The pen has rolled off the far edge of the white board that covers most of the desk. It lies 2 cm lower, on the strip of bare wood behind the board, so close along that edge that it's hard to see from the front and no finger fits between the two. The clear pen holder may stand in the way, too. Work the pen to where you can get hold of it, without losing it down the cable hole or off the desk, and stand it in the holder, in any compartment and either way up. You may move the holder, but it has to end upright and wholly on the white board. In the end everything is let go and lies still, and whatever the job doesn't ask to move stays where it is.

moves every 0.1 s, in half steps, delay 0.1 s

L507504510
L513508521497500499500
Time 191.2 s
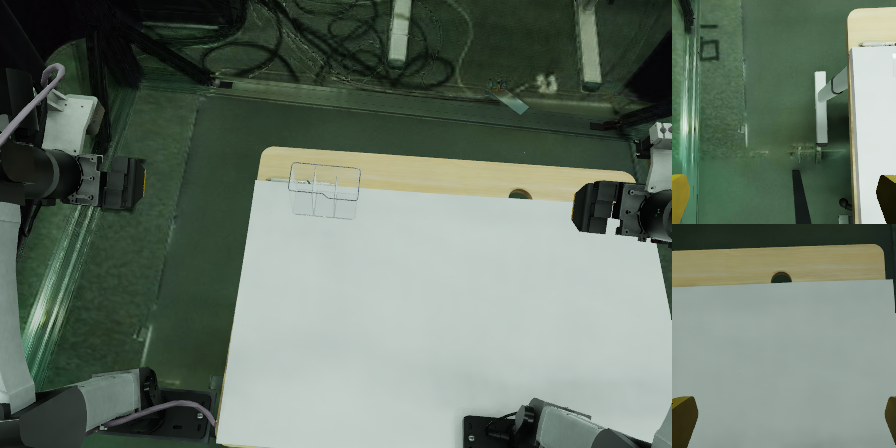C565 R601653327505586552600496498094 L426653341504588546600501491094

L534520548492500496488
L549526570491500497488
L574532590492498496483
L589532596494494495488
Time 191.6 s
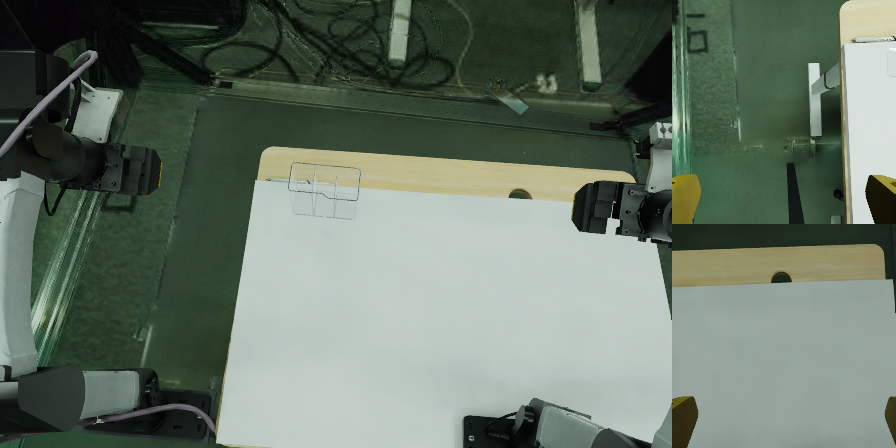C565 R601653327505586552600496498094 L434660350506592539599498488078

L604538591495492497484
L611544585493490498489
L615548571496490499484
L619550563498488501489
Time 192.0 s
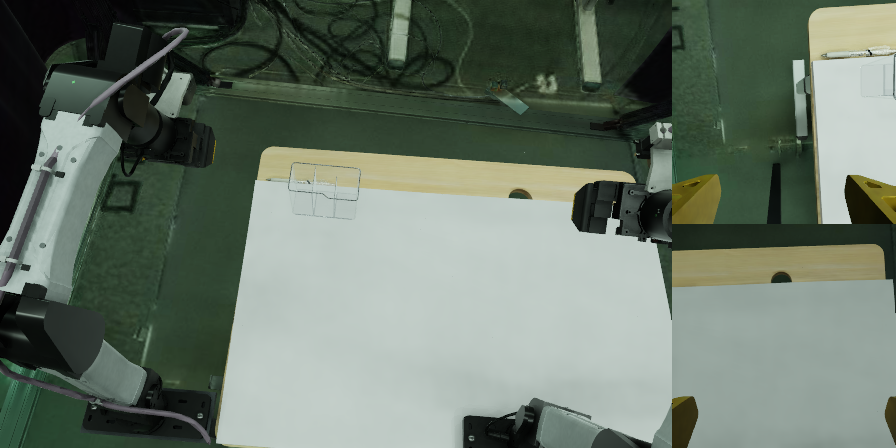C565 R601653327505586552600496498094 L453671363508595531599496488056

L623554549499488503486
L625556544499488503490
L625560532501490502486
L626562527503490501490
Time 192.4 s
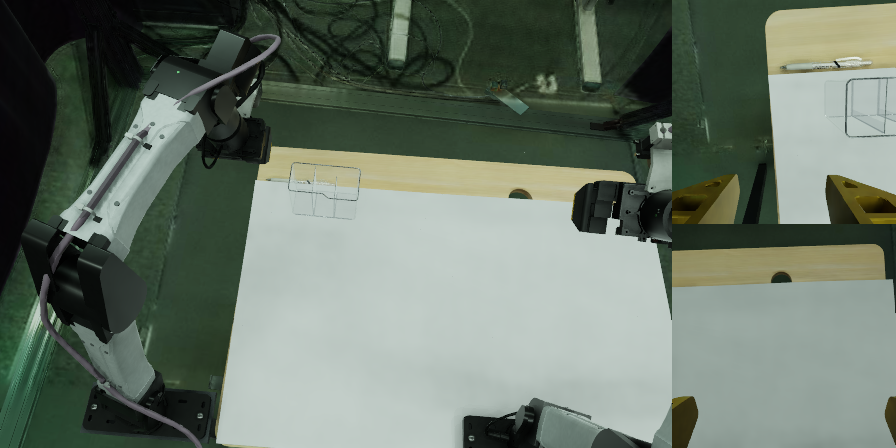C565 R601653327505586552600496498094 L475683369505596527599498489038

L614556515503490503489
L604550509505490503493
L574534508506492500494
L554518510506492500500
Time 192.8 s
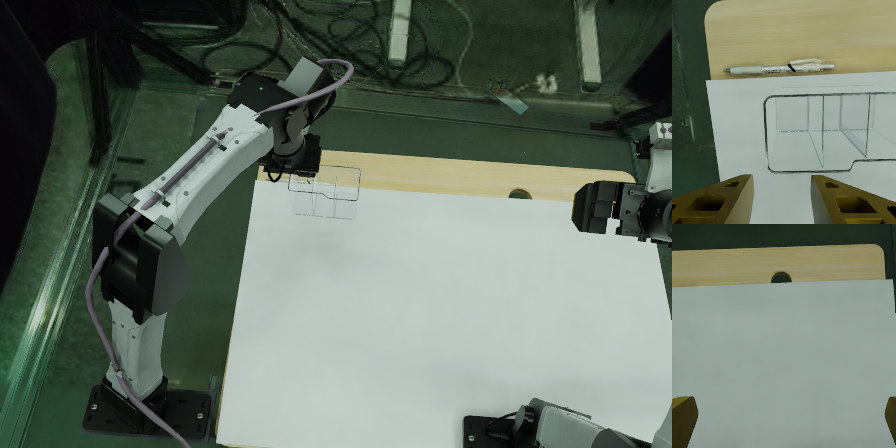C565 R601653327505586552600496498094 L493695369502597525599500490026

L527500512506494500500
L515492514508494500500
L509492510506498500500
L509492508
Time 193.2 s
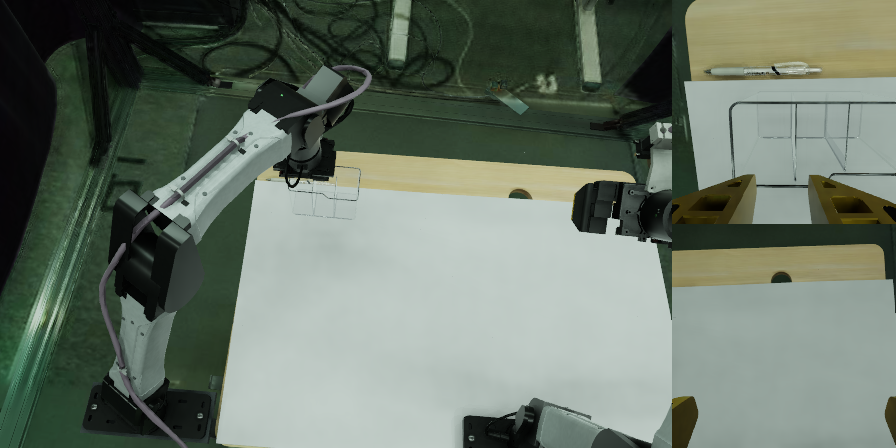C565 R601653327505586552600496498094 L495696369501597526600500493025

L509492508
L509492508
L509492508
L506496506
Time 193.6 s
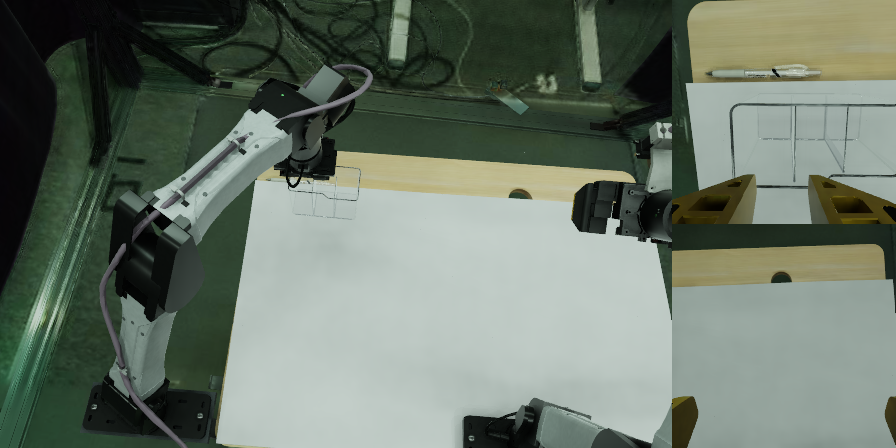C565 R601653327505586552600496498094 L495695370502596527600500493025

L503500503
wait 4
L503504501
L503508503
L504520507
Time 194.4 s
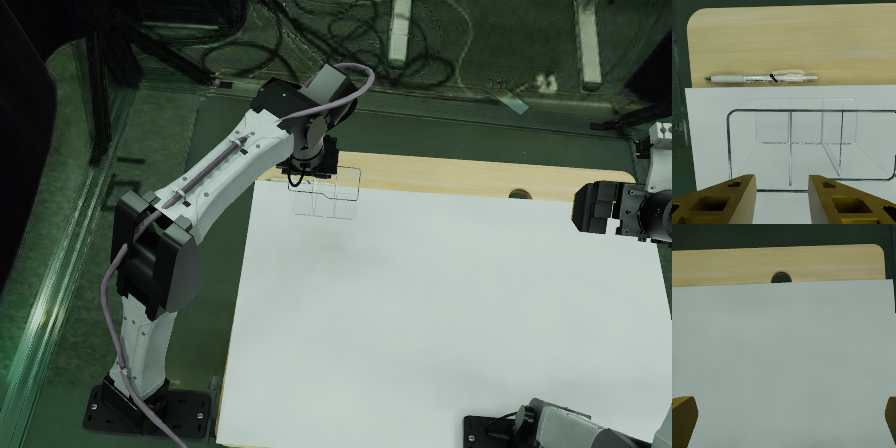C565 R601653327505586552600496498094 L496696371502596528600500492025

L505528509
L502540508
L499550504
L494564495493502504500
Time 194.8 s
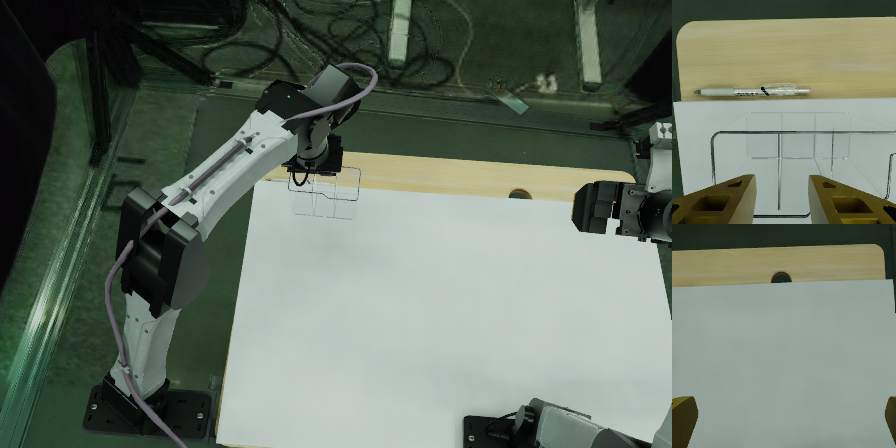C565 R601653327505586552600496498094 L499698374504595531600498492025

L488574489491502505500
L485572486491500505500
L484564484491500505500
L484548484491500505500
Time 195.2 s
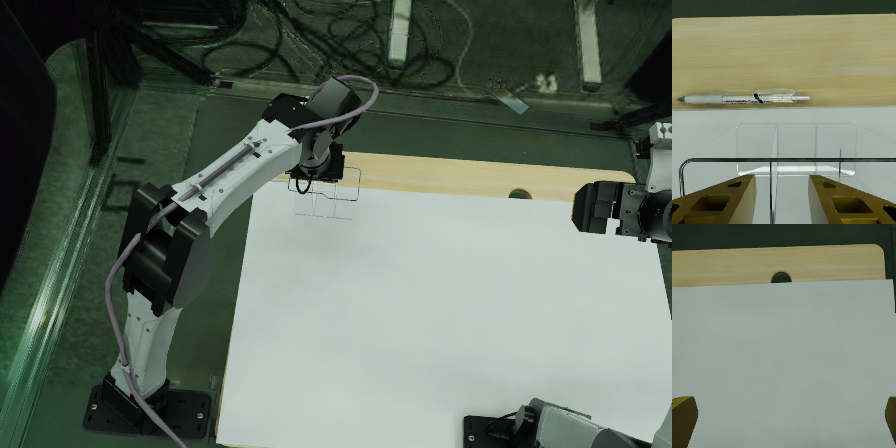C565 R601653327505586552600496498094 L499707375504595531600498492025

L487538485491500505500
L488530487493500504500
L488526487493500504500
L487524485493500504500
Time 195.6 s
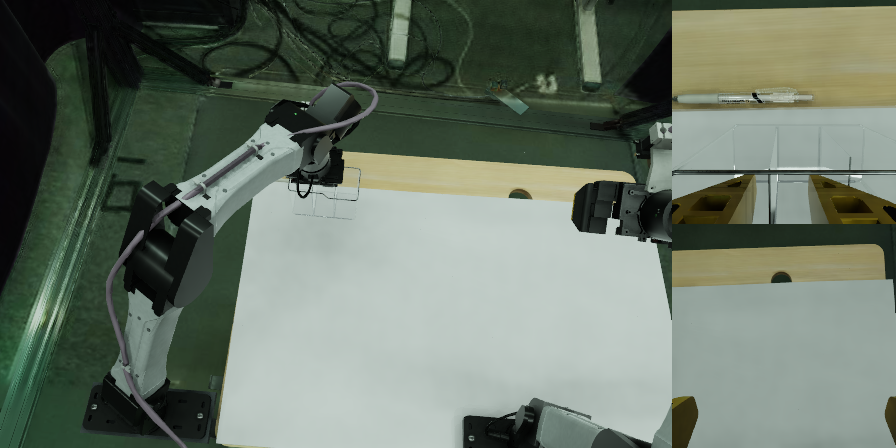C565 R601653327505586552600496498094 L499709375504595531600499492025

L487522485493500504500
L487522485493500504500
L488520487493500504500
L491514490495500504500
L494508494
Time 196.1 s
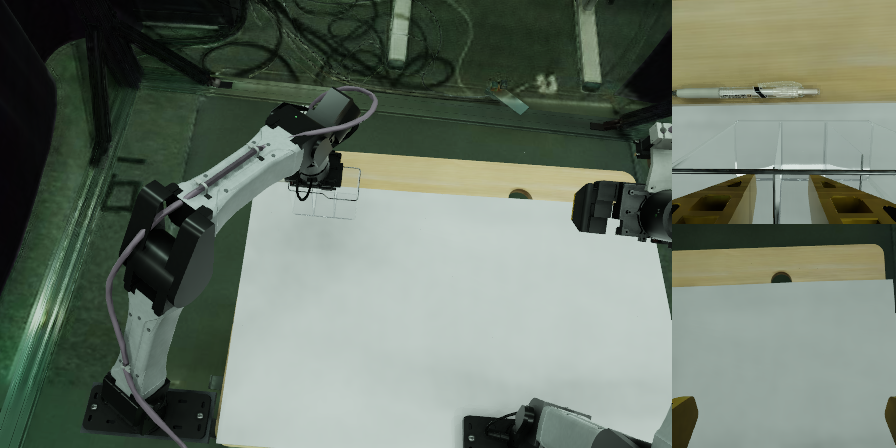C565 R601653327505586552600496498094 L498711373502596529600500492025

L494506495
L495504497
hold
hold
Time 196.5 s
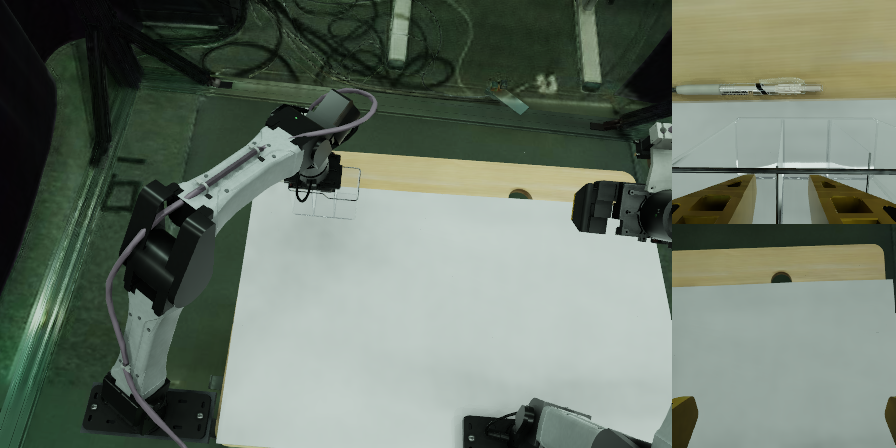C565 R601653327505586552600496498094 L497711373502596528600500492025

L497500499500500500492
L497500499500502500492
L499498498500502500487
L503494501499502498488
L503494501501500497491
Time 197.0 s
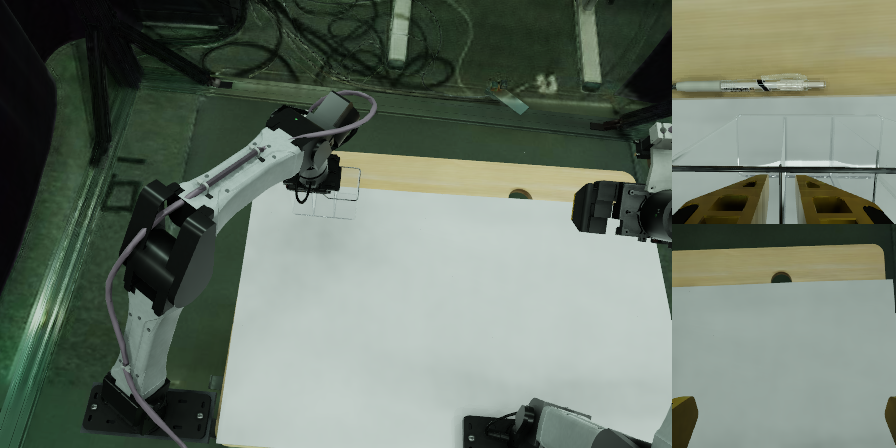C565 R601653327505586552600496498094 L497712372501596527600501492004

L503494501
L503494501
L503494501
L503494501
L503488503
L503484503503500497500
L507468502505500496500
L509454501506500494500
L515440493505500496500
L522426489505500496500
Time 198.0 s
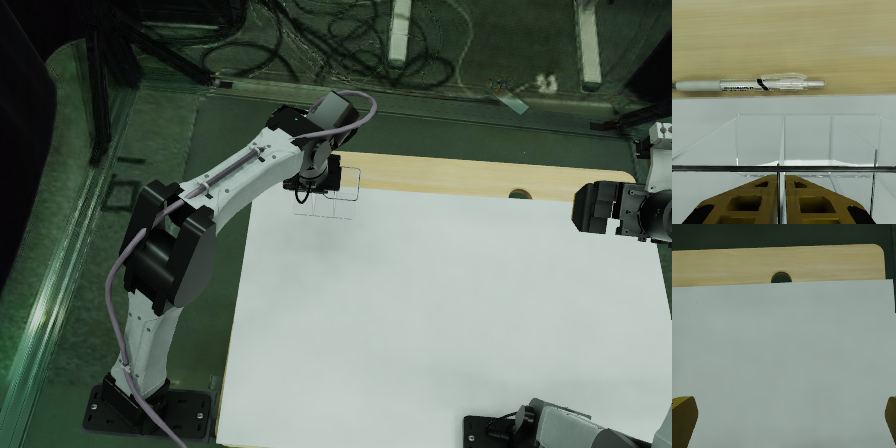C565 R601653327505586552600496498094 L496712371500597526600502492002

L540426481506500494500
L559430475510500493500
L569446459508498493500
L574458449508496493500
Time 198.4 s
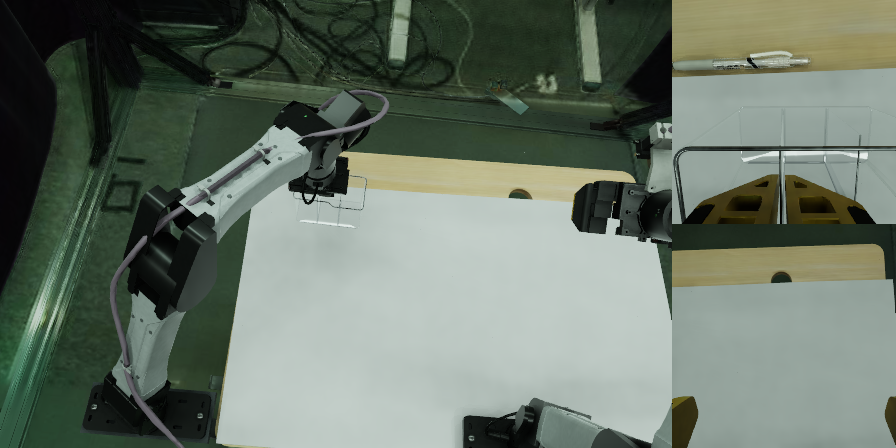C565 R601653327505586552600496498094 L503707365500597524599502489002

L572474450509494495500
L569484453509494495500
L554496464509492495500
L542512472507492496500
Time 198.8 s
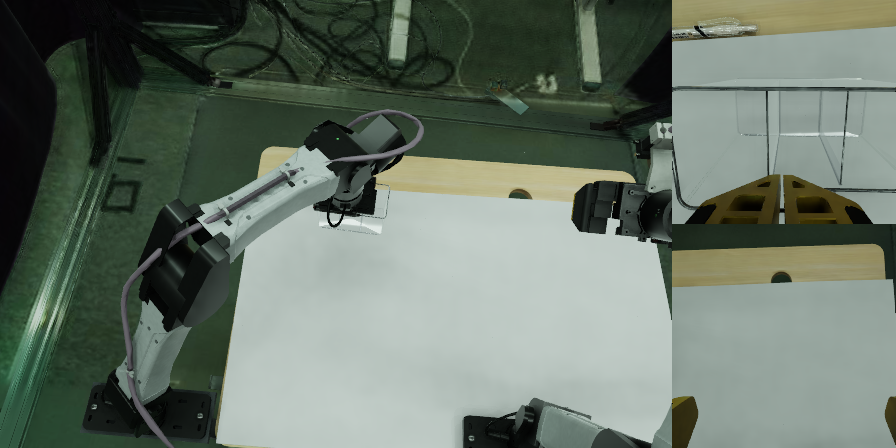C565 R601653327505586552600496498094 L514706356502597525599501488000

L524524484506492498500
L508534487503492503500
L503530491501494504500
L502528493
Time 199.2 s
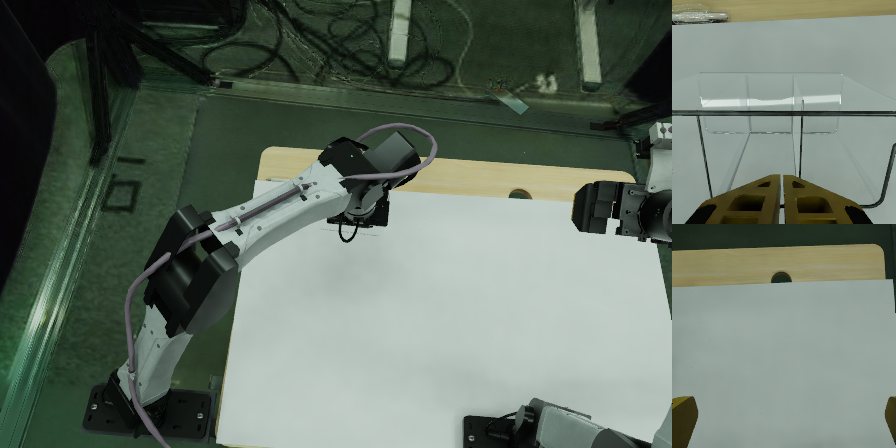C565 R601653327505586552600496498094 L517709354504596527600499491000

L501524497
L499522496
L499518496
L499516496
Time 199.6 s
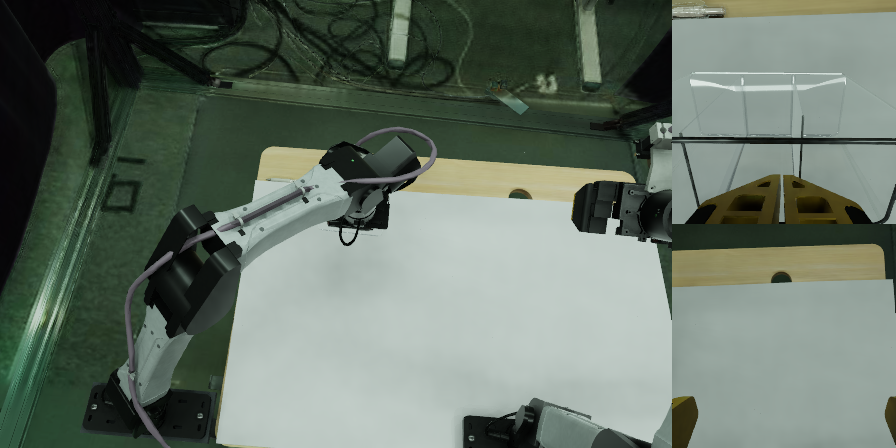C565 R601653327505586552600496498094 L517711354503596527600499491000

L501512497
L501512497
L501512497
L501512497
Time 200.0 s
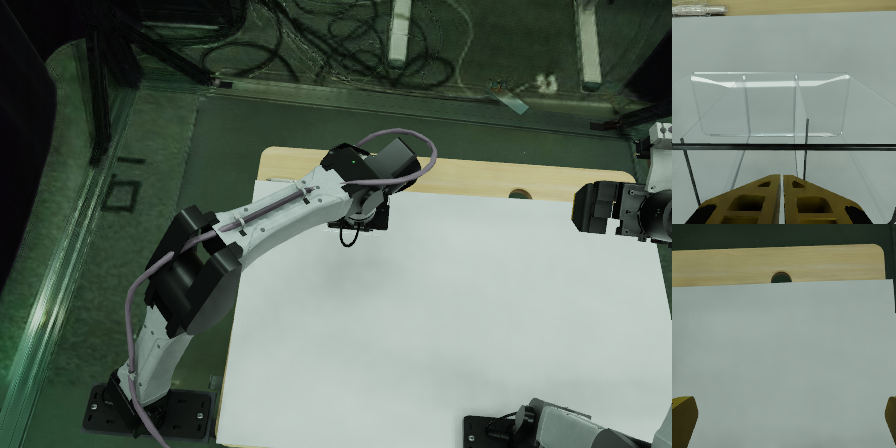C565 R601653327505586552600496498094 L517711354503596528600500492000

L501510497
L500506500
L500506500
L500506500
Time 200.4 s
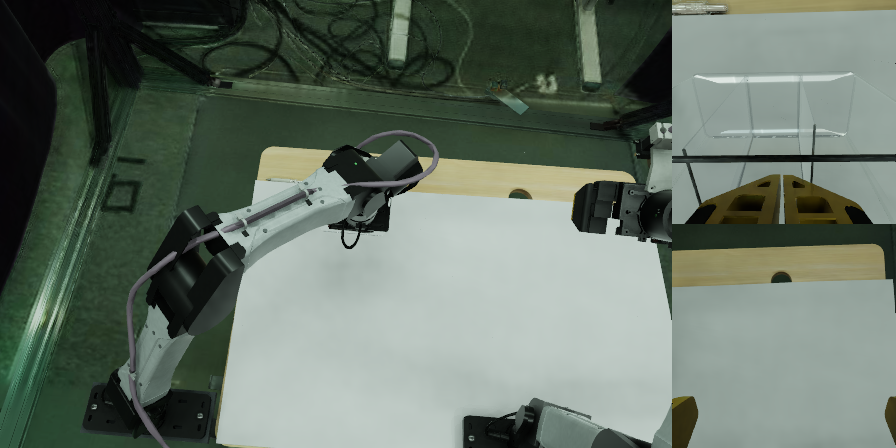C565 R601653327505586552600496498094 L517712354502596528600500492000

L500506500
L500506500
L500506500
L500506500
L501502502
L499500504
L500496513
L500490519
L500484525
L501478529
L498464534
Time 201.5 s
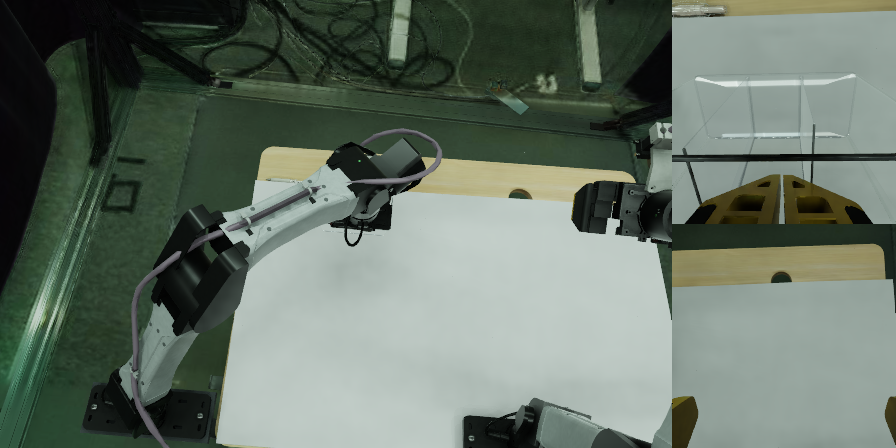C565 R601653327505586552600496498094 L518712355500596527600502492000

L495452537
L489436539506500494508
L487420540510500491508
L479414540516500491517
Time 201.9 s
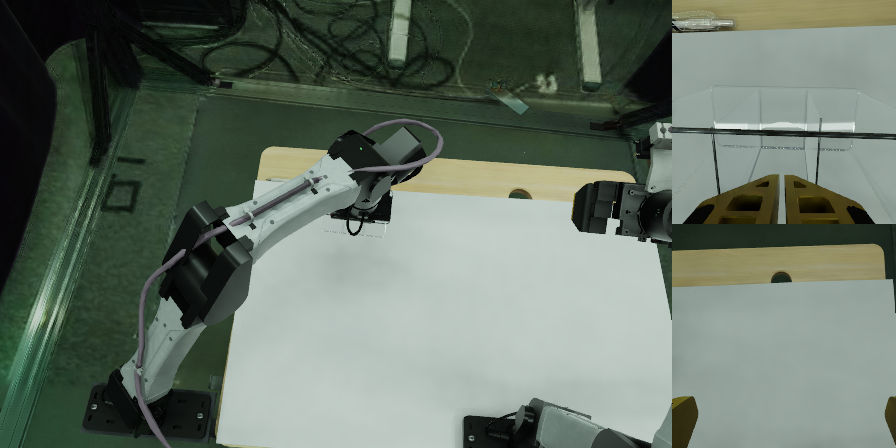C565 R601653327505586552600496498094 L517709358499596526600504492006

L470414539522500491513
L467416536522500491512
L463414530523498493507
L470418524519498494500
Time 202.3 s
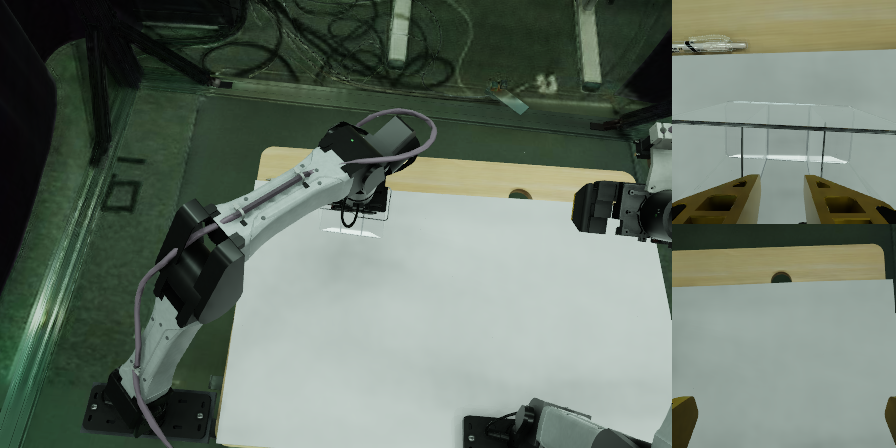C565 R601653327505586552600496498094 L515706361500595531600503492024

L476428518517498493500
L481436514515500493500
L483436514512500492500
L484434516512500492500
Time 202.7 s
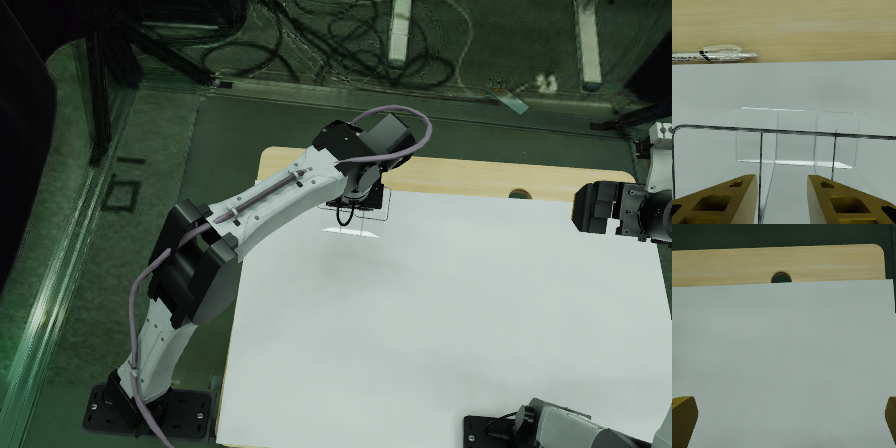C565 R601653327505586552600496498094 L513705362499595532600504492024

L486432515512500492500
L487438512512498492500
L492454507509500495500
L497474503
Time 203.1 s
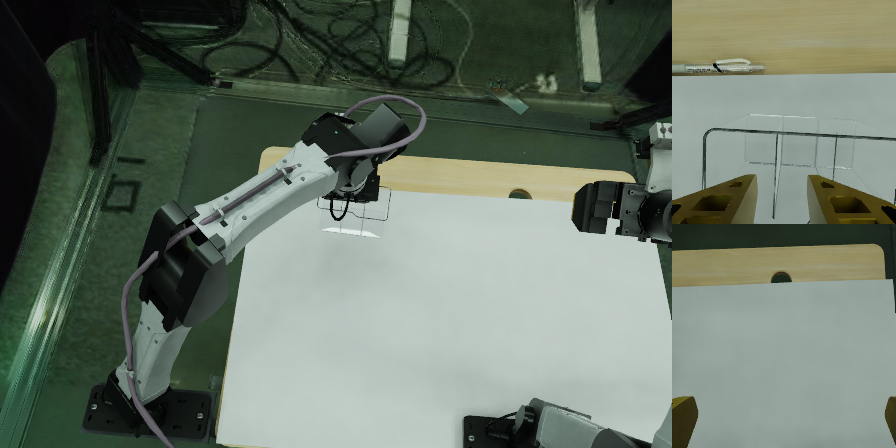C565 R601653327505586552600496498094 L512697364502593537600500493024

L498496501
L500502500
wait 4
L503506501497500499500
L501510502496502499500
L501520502489504499500
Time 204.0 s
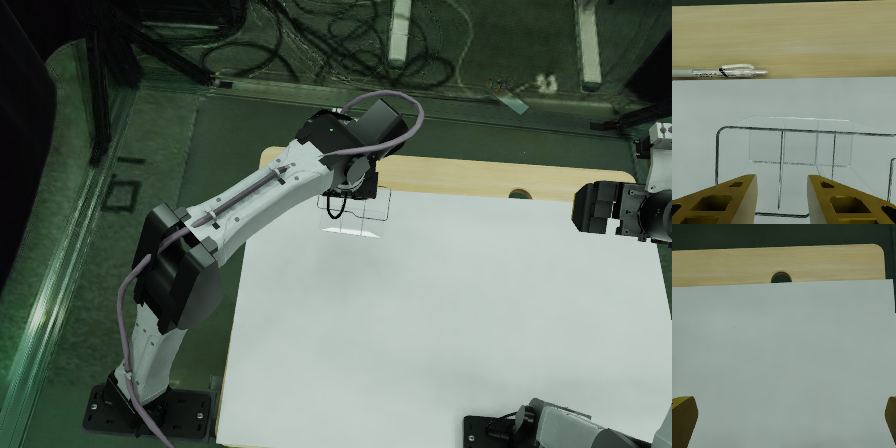C565 R601653327505586552600496497094 L511696364502593537600501493024

L500530500484508501500
L504546499483508499500
L507566496481508500500
L510578493484508501500
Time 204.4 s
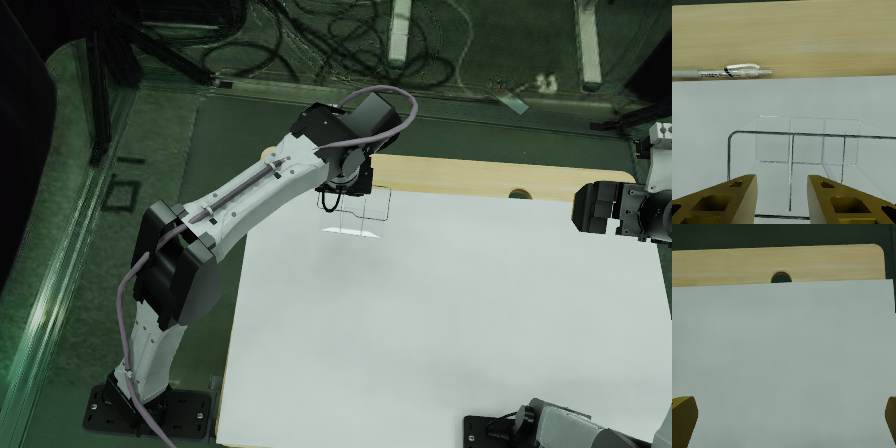C565 R601653327505586552600496497094 L510697365503594534600500491024

L507586489486506502500
L503588484487504504500
L499582484487502504500
L499570484487502504500
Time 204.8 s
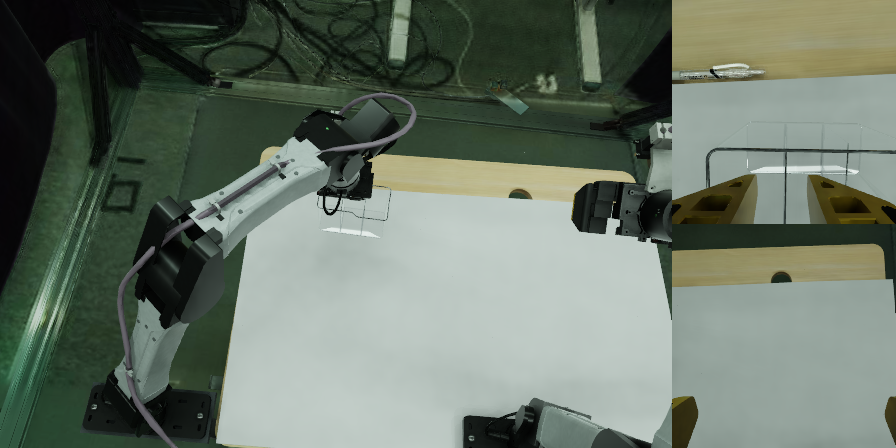C565 R601653327505586552600496497094 L511703366504594533599499489024

L502560485487502504500
L502552487489502504500
L502550487489502504500
L502546487489502504500
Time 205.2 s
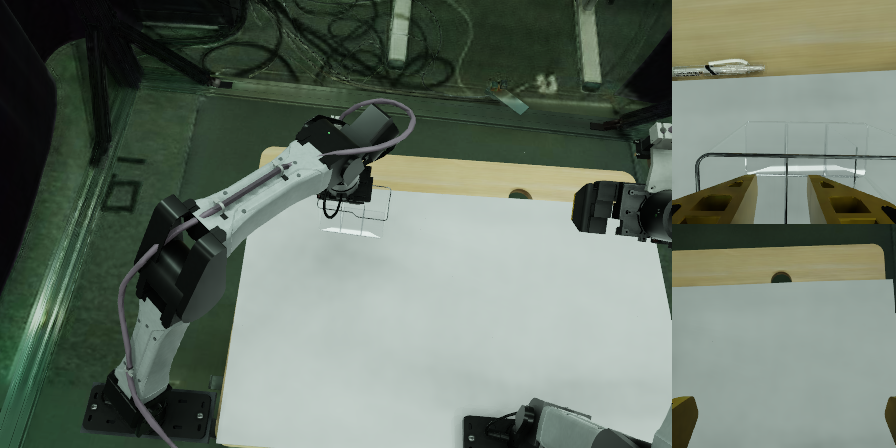C565 R601653327505586552600496497094 L511705365504595532599499489024

L500546485489502504500
L500546487489502504500
L500546485489502504500
L500540487490502503500
L501524491494502502500
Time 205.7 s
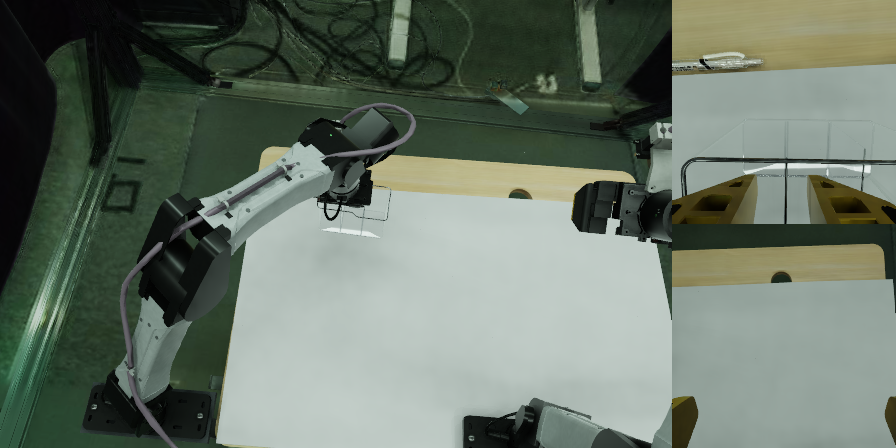C565 R601653327505586552600496497094 L510710364502596529599501489024

L503508497
hold
hold
hold
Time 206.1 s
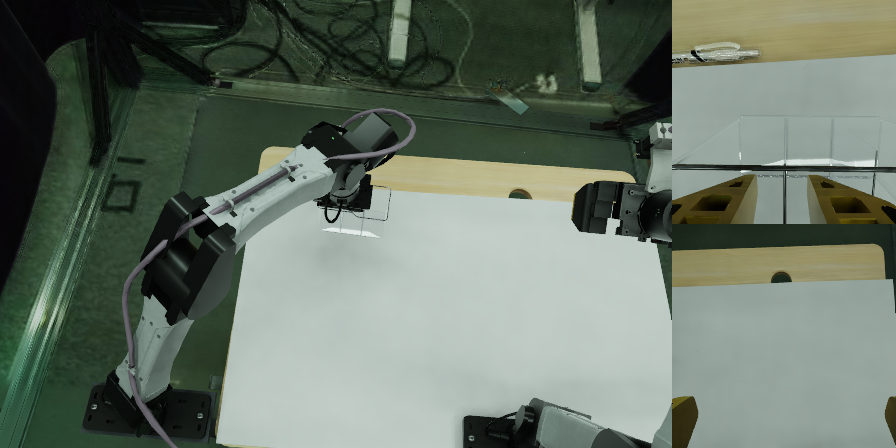C565 R601653327505586552600496497094 L511711364503596528599501488024

hold
L502498499500500500492
L500498500500500500492
L502498499500500500487
L500498500500500500489
L500498500500500500492
